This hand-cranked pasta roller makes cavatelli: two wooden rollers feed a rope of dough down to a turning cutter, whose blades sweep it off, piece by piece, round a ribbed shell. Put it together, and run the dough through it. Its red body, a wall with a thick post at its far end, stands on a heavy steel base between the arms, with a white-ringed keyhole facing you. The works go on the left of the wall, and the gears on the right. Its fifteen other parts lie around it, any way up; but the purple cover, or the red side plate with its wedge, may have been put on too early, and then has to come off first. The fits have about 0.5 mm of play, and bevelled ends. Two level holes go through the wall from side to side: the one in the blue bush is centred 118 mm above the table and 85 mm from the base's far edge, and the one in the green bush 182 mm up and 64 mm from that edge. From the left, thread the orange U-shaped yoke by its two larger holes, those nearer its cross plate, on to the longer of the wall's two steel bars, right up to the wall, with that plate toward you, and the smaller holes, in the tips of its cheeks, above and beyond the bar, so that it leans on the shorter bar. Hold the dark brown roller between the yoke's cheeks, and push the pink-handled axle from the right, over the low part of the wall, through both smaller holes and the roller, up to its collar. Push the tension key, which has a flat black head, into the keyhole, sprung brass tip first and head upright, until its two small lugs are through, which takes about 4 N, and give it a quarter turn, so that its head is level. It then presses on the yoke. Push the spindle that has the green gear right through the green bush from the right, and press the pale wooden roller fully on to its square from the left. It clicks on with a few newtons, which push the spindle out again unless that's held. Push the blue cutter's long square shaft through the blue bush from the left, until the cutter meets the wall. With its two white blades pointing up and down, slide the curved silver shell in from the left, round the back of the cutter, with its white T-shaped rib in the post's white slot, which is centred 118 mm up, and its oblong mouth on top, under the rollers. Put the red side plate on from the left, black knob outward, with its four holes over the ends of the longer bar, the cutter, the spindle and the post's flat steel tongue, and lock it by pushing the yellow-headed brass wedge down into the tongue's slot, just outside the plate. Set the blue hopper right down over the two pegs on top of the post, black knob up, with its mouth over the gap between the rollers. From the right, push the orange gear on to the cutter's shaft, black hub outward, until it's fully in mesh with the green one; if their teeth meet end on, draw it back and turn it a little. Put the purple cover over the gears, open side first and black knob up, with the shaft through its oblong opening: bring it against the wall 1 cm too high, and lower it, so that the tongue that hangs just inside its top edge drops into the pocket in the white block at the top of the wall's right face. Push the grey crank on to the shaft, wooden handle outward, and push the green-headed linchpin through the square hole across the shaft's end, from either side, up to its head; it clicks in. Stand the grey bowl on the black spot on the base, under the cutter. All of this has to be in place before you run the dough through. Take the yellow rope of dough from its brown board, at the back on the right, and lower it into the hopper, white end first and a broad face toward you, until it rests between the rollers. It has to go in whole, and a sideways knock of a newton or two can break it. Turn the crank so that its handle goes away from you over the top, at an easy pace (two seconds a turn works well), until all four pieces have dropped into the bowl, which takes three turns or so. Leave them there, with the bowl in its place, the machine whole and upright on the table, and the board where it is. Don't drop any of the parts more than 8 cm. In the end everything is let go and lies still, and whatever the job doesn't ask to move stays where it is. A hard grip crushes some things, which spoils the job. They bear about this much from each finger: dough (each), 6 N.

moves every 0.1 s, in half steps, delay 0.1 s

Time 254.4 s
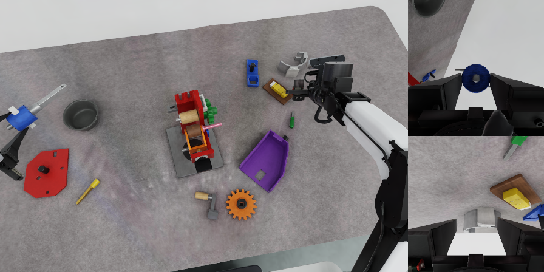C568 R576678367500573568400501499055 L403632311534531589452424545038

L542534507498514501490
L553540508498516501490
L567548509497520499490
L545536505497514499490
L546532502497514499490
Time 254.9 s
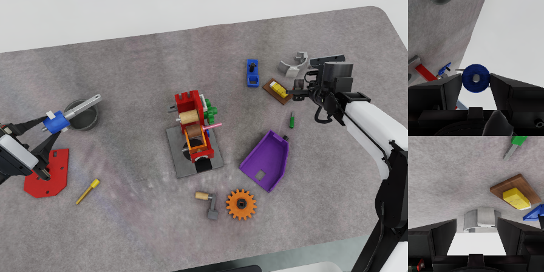C568 R576678367500573568400501499055 L415640313545533583460424551038

L557536502499516498490
L571546503497520497490
L546532502497514497490
L547530498497512497490
L559534495498514496490
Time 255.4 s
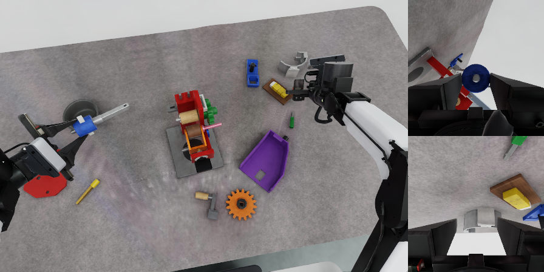C568 R576678367500573568400501499055 L427647315554533577467424555038

L571544494497518497490
L548530495497514497490
L546528492497512497490
L558534489498514496490
L571542488496518495490
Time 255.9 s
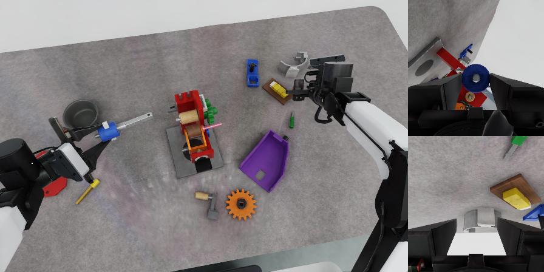C568 R576678367500573568400501499055 L440654314563532571473423558038

L550530490496514495490
L545524488497512497490
L550526486497512497490
L554530484496512495490
L542526487496510495490
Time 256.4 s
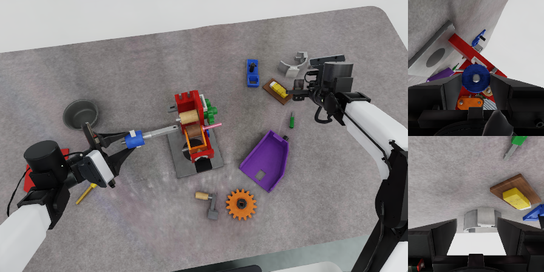C568 R576678367500573568400501499055 L454660312571531563480423561038

L522516491497504497490
L520512492495504498490
L521514493495502498490
L522514495495502498490
L516514496495500498490
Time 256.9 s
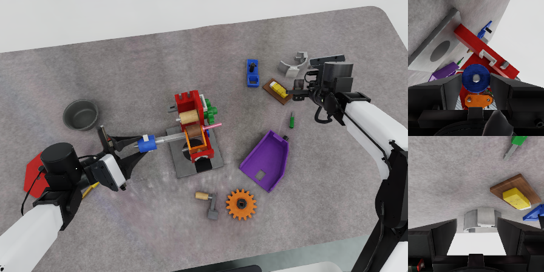C568 R576678367500573568400501499055 L461662310575530559482423561038

L514514496493500499490
L514514496493500499490
L513514499493500499490
L512510502
L507508501
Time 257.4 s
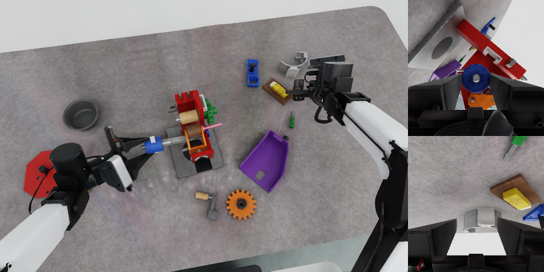C568 R576678367500573568400501499055 L464663310576530558483424563038

L503506501
L498506501
L498506501
L498508501
L498508501
L497506499
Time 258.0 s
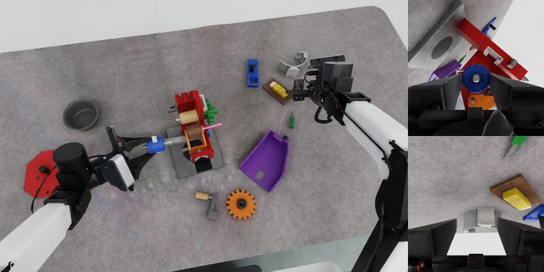C568 R576678367500573568400501499055 L465664310576531558483424563038

L499504498
hold
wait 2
L502500499497498499490
L504500500496496500490
L509500501496496500490
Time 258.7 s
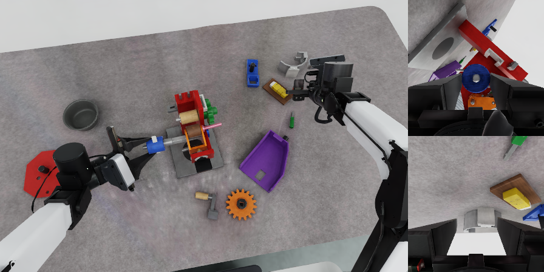C568 R576678367500573568400501499055 L465664310575532558482426564038

L512500502496496500490
L512500504
L513498505
L510496504
L510498502
